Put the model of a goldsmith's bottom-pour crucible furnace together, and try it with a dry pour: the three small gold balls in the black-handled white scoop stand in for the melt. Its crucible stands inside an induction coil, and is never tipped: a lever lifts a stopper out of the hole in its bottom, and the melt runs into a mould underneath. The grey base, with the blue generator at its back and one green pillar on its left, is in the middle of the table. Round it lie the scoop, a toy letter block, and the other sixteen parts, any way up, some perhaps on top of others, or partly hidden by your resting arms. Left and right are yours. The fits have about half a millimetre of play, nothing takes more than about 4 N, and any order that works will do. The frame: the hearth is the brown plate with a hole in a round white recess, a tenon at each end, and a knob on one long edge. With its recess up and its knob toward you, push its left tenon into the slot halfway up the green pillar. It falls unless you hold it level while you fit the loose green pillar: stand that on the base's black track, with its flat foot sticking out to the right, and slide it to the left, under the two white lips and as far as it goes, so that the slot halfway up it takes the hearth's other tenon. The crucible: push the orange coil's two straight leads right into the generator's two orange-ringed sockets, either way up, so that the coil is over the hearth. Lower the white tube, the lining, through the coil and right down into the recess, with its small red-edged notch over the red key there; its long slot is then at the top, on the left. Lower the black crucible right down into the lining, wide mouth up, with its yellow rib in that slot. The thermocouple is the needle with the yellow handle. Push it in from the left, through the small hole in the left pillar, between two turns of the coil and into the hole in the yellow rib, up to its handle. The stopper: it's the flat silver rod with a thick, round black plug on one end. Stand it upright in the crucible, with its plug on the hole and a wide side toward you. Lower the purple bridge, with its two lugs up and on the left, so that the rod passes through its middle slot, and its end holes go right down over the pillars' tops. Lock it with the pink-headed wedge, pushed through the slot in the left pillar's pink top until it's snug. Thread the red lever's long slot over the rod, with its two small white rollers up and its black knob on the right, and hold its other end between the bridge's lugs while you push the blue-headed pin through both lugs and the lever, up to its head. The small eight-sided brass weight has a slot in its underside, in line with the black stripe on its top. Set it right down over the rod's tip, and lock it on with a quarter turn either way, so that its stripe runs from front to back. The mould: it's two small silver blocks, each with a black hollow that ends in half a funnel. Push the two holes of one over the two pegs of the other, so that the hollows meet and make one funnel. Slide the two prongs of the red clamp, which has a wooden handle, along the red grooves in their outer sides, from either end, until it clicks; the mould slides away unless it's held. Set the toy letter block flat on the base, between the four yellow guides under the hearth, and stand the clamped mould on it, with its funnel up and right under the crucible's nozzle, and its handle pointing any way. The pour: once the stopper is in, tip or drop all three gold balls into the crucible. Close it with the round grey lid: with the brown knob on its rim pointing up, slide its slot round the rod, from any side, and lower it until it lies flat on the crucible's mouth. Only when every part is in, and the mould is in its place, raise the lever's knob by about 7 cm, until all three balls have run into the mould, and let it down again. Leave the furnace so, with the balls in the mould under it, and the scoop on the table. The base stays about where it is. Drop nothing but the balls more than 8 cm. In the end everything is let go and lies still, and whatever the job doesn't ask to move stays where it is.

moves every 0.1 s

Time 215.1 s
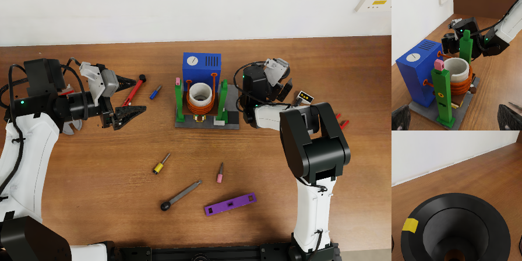C568 R570677375561527574578498437099 L467630324587531538540499408076

R505493508
R503497504
R500499502
hold
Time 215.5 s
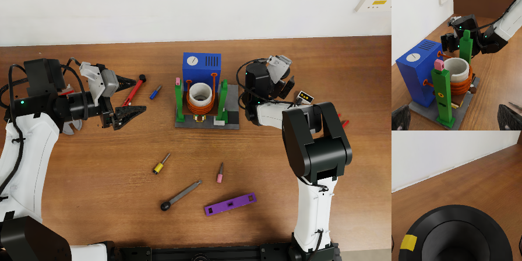C568 R571676376561527575578499437099 L467630324587531538540499408076

R499499501501500500460
R500499500501500500460
R500500500500500500460
R500500500500500500460
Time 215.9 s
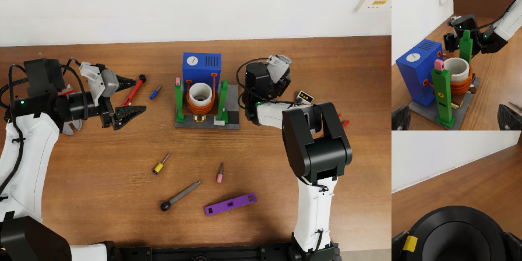C568 R571676376561527575578500437071 L467630324587531538540499408076

R500500500500500500460
R500500500500500500460
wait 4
R500494500
R500489500
R499473500
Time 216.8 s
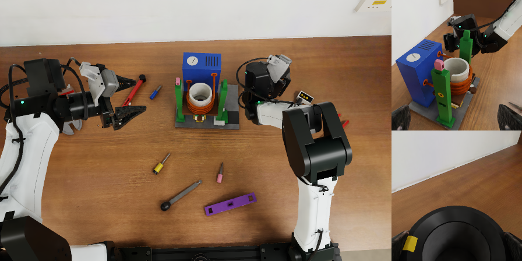C568 R571676377561528574578499437071 L467630324587531538540499408076

R498457499
R495436498503501502490
R492415500507502503490
R492419503511502504490
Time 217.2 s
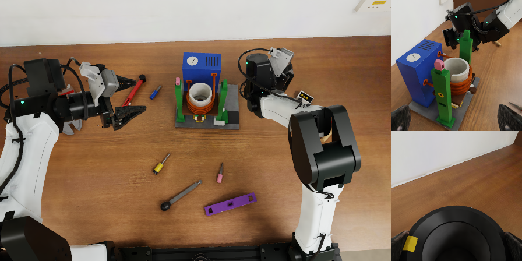C568 R571668376561533572577492437071 L467630324587531538540499408076

R489414500513502505490
R485419492509501504490
R469423489508497503490
R472433492511497503490
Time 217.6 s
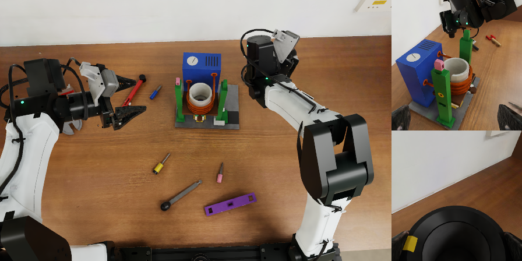C568 R566652376559534573579495438071 L467630324587531538540499408076

R463435492510494502490
R456441488506492501490
R445438484506489501490
R458442487508491502490
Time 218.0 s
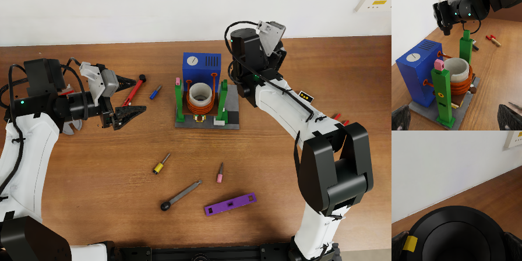C568 R551642374551534579585495447071 L467630324587531538540499408076

R459439484508491502490
R457440480506489501490
R449437474506487500490
R459444478507489501490
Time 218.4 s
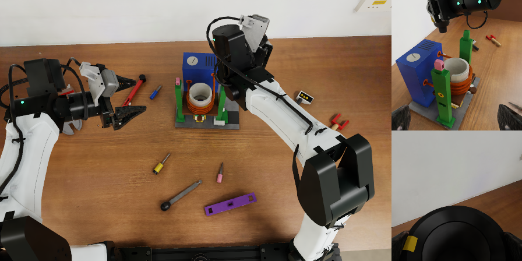C568 R537633370542533585590495457071 L467630324587531538540499408076

R460442476506489501490
R465450474505489501490
R463452472505488501490
R462455470505488502490
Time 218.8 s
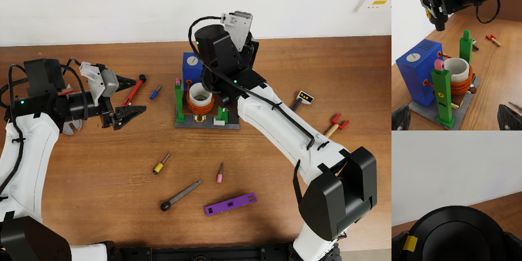C568 R525625364532532589595495468071 L467630324587531538540499408076

R465467469505487502490
R467477468505487503490
R469489465504487503490
R471502463502487501490
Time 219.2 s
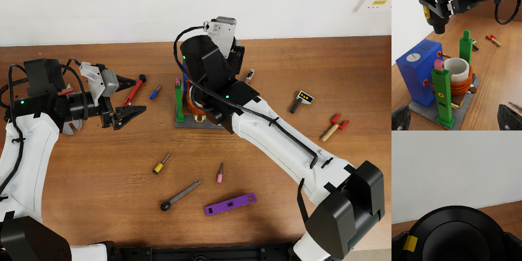C568 R513622357519530594598499480071 L467630324587531538540499408076

R472510462501486500490
R475510464501487500490
R479506465501488501490
R482503466502489501490
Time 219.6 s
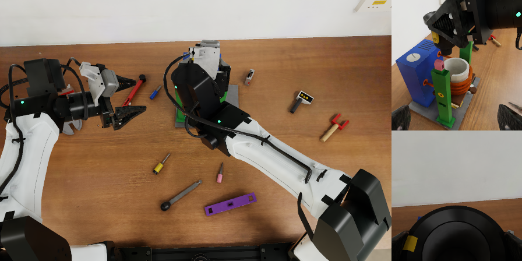C568 R505628349509530595600499491071 L467630324587531538540499408076

R490497474502492501490
R495493480502495501490
R499491486502497501490
R500490487502498501490
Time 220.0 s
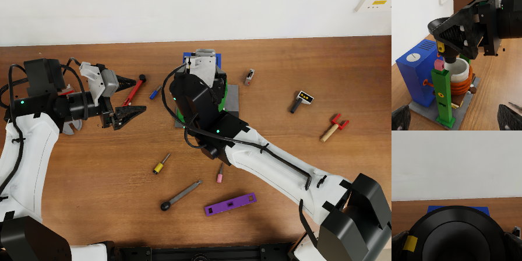C568 R502631345503530595600499497071 L467630324587531538540499408076

R500489487502498501490
R501493488
R501497488
R502503488
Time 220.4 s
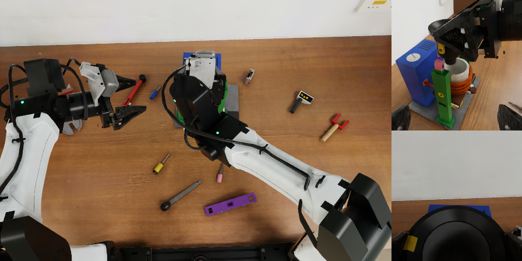C568 R502632345503530596600500497071 L467630324587531538540499408076

R502506489
R501507489
R501506490
R501506490
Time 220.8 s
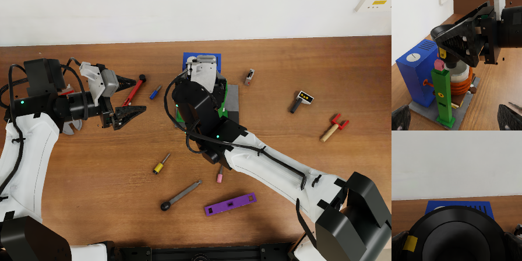C568 R502634344503528596600501497071 L467630324587531538540499408076

R500507490
R500509491
R500510491
R500509491
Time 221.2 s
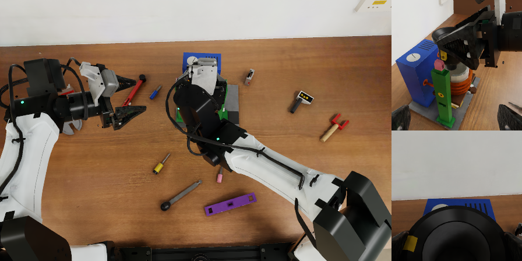C568 R503636344502528596600502497071 L467630324587531538540499408076

R499508491
R499506492
R499505492
R499506492
R499506492
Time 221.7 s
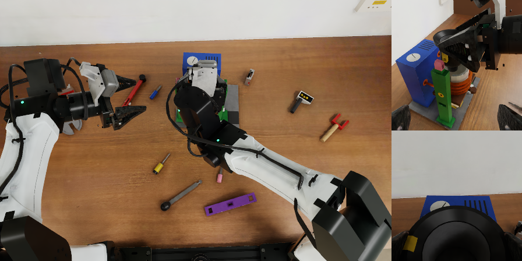C568 R503637343502528596600501497071 L467630324587531538540499408076

R499503493
R499498495
R500495497
R501494499
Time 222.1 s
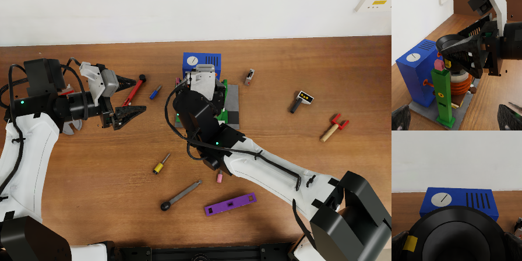C568 R502639342502529596600499499071 L467630324587531538540499408076

R501493499
R501493499
R501494499
R500496499
R500499500
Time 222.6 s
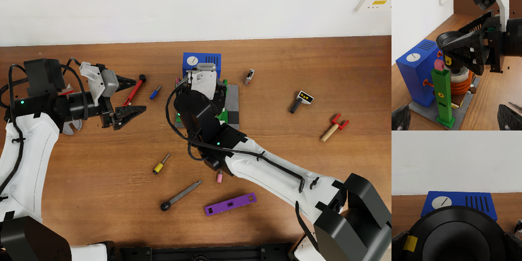C568 R502638342501528596600500499071 L467630324587531538540499408076

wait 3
R500502500
R500504500
R501507500
R501511500
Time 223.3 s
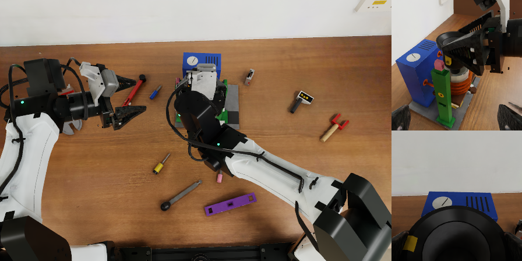C568 R502638342501528596600501499071 L467630324587531538540499408076

R501512500
R501512500
R500513501
R500511501
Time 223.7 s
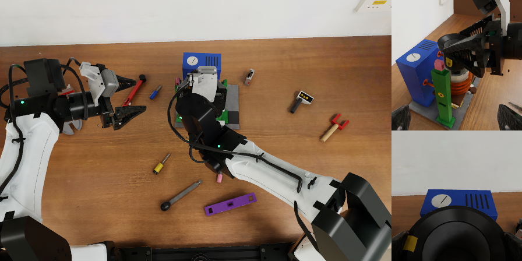C568 R503639341501527596600501499071 L467630324587531538540499408076

R500510501
R500511501
R500510502
R499510502
R499509502
R499509502
R499509502
R500508502
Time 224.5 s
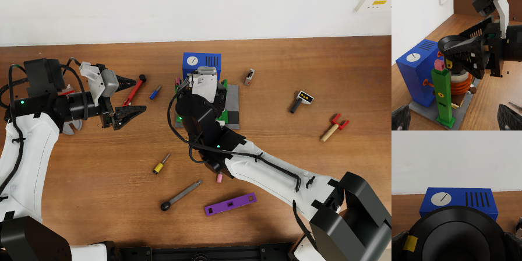C568 R503640341501528596600501499071 L467630324587531538540499408076

R500506501
R500503501
hold
hold
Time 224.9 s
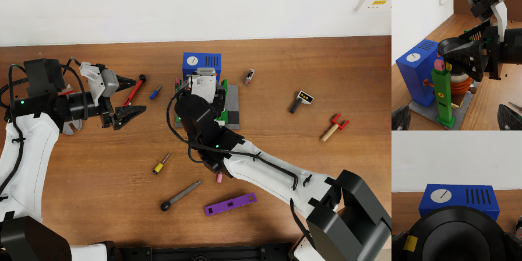C568 R503641342501528596600500499071 L467630324587531538540499408076

hold
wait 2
R501502500
R501505500
R501512500
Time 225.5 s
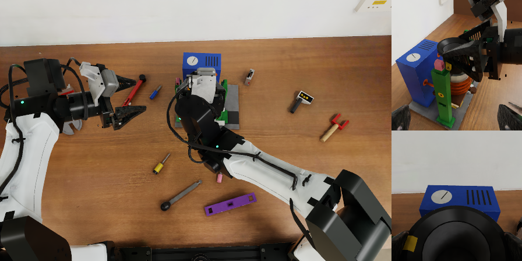C568 R502642342501527596600501499071 L467630324587531538540499408076

R501518500
R501522500
R501522500
R501516499
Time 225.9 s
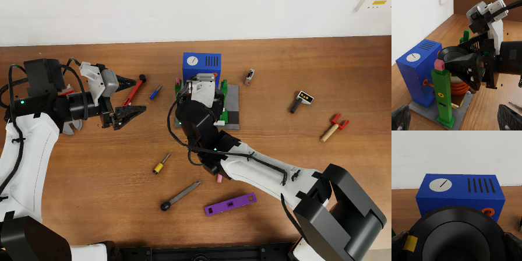C568 R502648342501528596600501499071 L467630324587531538540499408076

R501513499
R501510500
R501511500
R501512500
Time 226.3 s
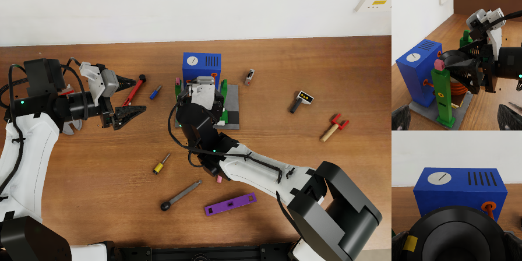C568 R502650342501527596600501498071 L467630324587531538540499408076

R501510500
R501511500
R500511499
R500508499
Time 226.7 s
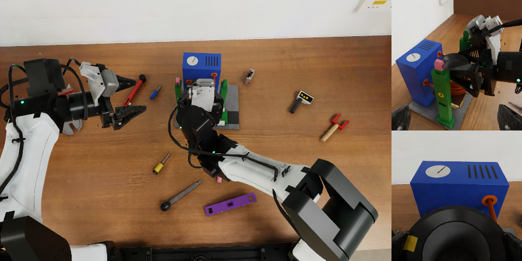C568 R503653342501528596600500498071 L467630324587531538540499408076

R500505500
R500503500
R500502500
R500502500
R500502500
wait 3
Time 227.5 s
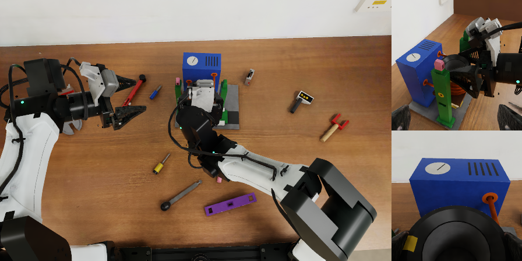C568 R503653342501528596600500498071 L467630324587531538540499408076

R500501499499500500514
R500501500499500500508
R500501500500500500506
hold
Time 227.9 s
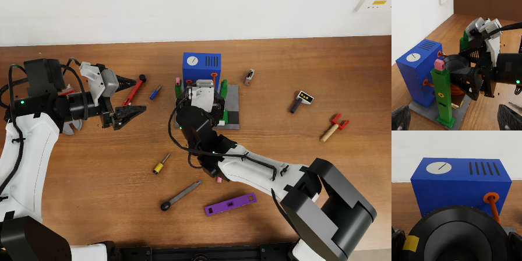C568 R502653342501528596600500499079 L467630324587531538540499408076

hold
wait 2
R500500495
R499499491
R499496485
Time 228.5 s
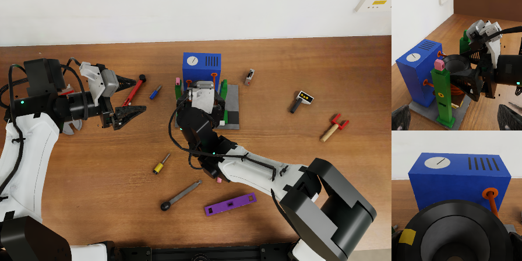C568 R503655341501529596600499499079 L467630324587531538540499408076

R498491481
R498487479
R499485481
R500484486501501503500
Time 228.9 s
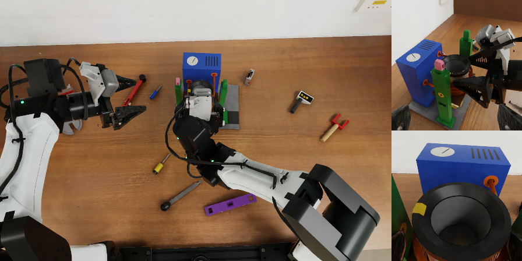C568 R502656336501531595600496500079 L467630324587531538540499408076

R501483488502501504500
R502481488503501504500
R501479488504501504500
R501478488504502504500
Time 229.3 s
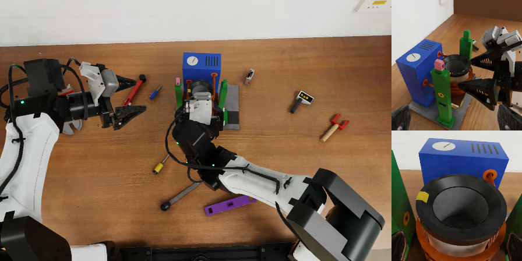C568 R502656333501531595600496500079 L467630324587531538540499408076

R501479489503502504500
R502480491503502504500
R502481494504502504500
R502481496504502504500
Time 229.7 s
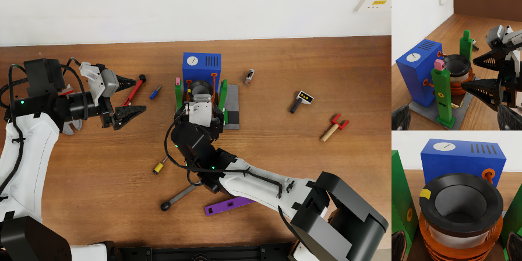C568 R502655331501532595600496500079 L467630324587531538540499408076

R502482496503502504500
R501481496504501504500
R501481496504501504500
R501484497503501504500
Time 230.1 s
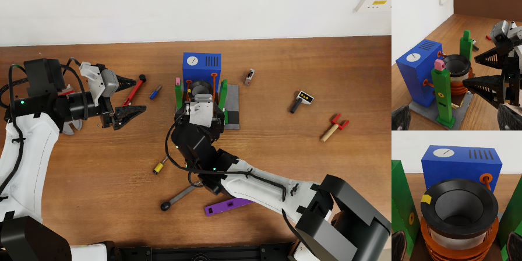C568 R502652331501530595600498499079 L467630324587531538540499408076

R501491499502501502500
R500497500
hold
hold
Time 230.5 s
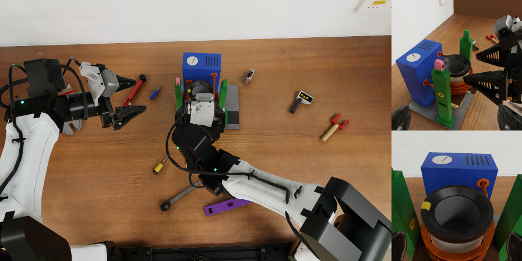C568 R502651330502529596600499498079 L467630324587531538540499408076

hold
R505493500500499499500 L506504498497501501464
R510487500499498498500 L512508497494501502464
R521479502498498497500 L518515495489501504484
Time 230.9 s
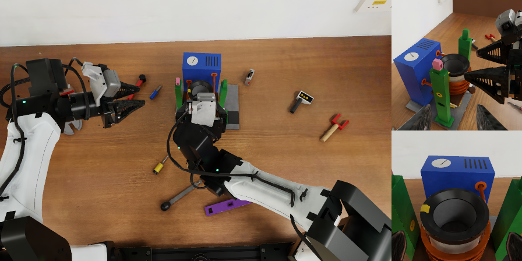C568 R503649330502528596600499499079 L467631324587531537540498408041

R530476504498497497500 L523520493485501506500
R535479507497497497500 L523523492484501507500
R537483505496497497500 L521524492484500509500
R536487503496496497500 L520524492485499510500
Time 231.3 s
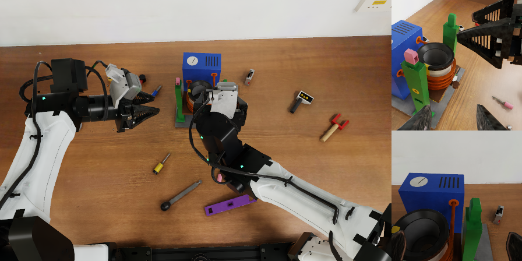C568 R515639331502530595600499498079 L476637321586543528537486408040

R537488502496495498500 L520523491485499510500
R525493501496495498500 L513517493488499508500
R524494498496495498500 L512518492488498509500
R527496495496495497500 L513519491488499510500
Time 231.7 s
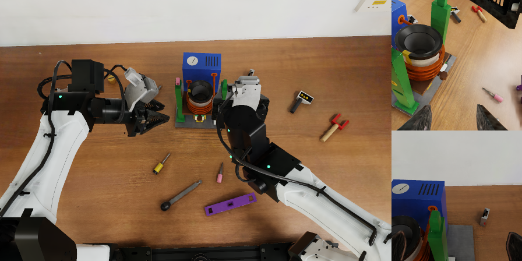C568 R526634330501532595600499499079 L482643317582553522538477411040

R536493493496496497500 L517520488487499511500
R525493496497496498500 L512516492491499509500
R523494493497495499500 L510515491491498510500
R526499489496495498500 L511517487489499511500
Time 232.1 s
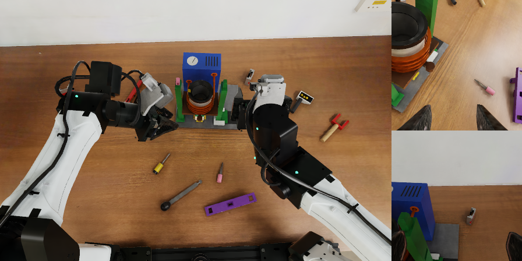C568 R536630327501534594600499500079 L486647313577562515540471413040

R534496485496495498500 L514520484488499513500
R523496489497495499500 L510515490492499510500
R520498486497495499500 L507514490493498511500
R521503482496494498500 L507516487492498512500
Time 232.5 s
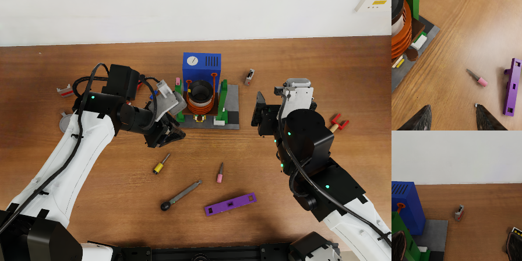C568 R547626322500535594600500500079 L491652309570571508542467416040

R528502477496495498500 L510518482490499514500
R519499484498495499500 L507515487492499512500
R514502481498494499500 L505515488493498513500
R515508476496494498500 L504515487494498514500
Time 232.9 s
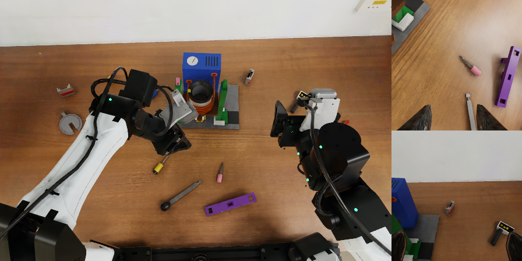C568 R555624314499535594600501501079 L494656303561579501546465418040

R520508470496495498500 L506515483494499516500
R513503480498495499500 L503512488495499512500
R509508478498494499500 L501513487496498514500
R508516473497494499500 L501514484496498517500
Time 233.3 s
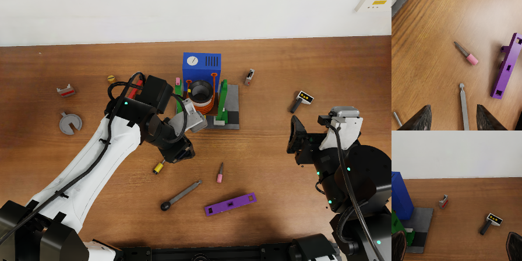C568 R562624305499535594600501501079 L496660298551586495549466420040

R508521473496494499500 L502514481496499517500
R503517482498494499500 L500515479497499521500
R498520490497494499500 L498517477497498524500
R496521496495495499500 L496516475499499527500
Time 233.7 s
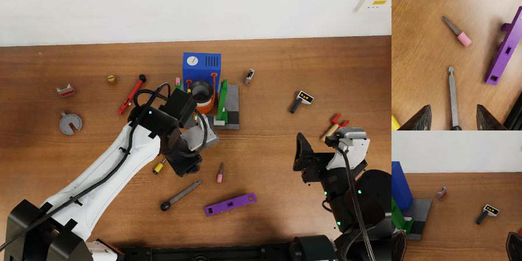C568 R565627298497534594600501502079 L498664288532594489553472420040

R497515499496496499500 L493514477502498528500
R498509501497497499500 L490511481506498528500
R499508501497498499500 L489509485508499526500
R499507501497498499500 L489506493507498520500
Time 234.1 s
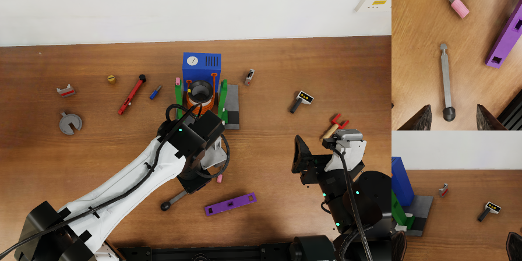C568 R565629298496535594600501504079 L498667280509599490556487418040

R499507501497498499500 L490509499506498515500
R499506501497498499500 L491511502506498511500
R499506501 L492512499504499509500
R499505501 L492513497503499508500
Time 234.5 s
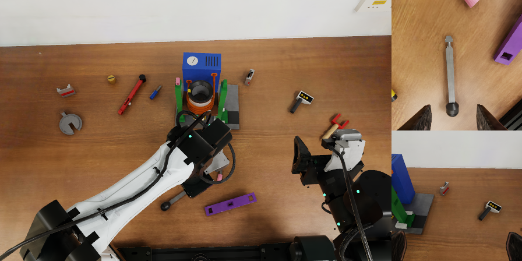C568 R564630298495536593600500505079 L497670279500600494557495418040

R499504501 L492511498502499507500
R500502501 L493511498502500506500
L494512499502500505500
L494513498501500504500
